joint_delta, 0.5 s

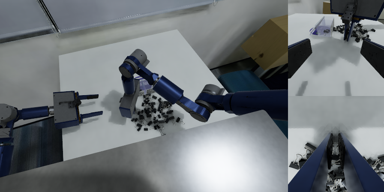R joints -55 107 52 -70 10 107 -20, 428 -32 12, 0 0 -100, 89 -46 0, 9. L joints -94 -86 98 -103 -70 81 69, 464 124 85, 11 -93 -35, -99 -12 0, 86. Torso joints 495. Base. Head -14 58. Camera 117 -14 655, 51 -13 -85, -24 -97 0

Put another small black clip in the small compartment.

R518500508490506530499493 B500500500 E500500
